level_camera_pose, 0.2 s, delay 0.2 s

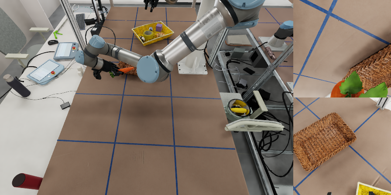R 10 593 1312, -25 94 -23, -67 0 74, 62. L -194 784 788, 64 70 31, -44 1 90, 35. Camera 1003, -1 82 58, 100 1 0
R503648578475594477433500574062 L452696447564570531456501590035

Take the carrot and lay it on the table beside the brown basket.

R503648578475594477432500574061 L449708447564570531456501590000
